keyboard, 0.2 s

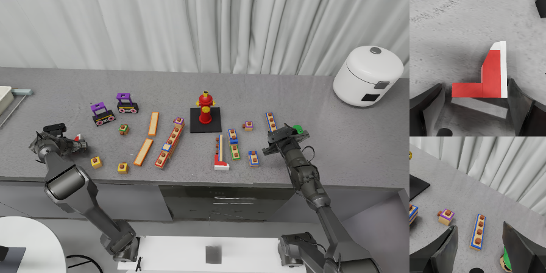R 268 697 489, -10 32 94, 88 -42 23, 54. L -542 853 503, -11 88 45, 98 2 20, 79. Camera 870, 0 83 55, 100 0 0

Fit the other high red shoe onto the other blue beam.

R> z2 L> f3 w2
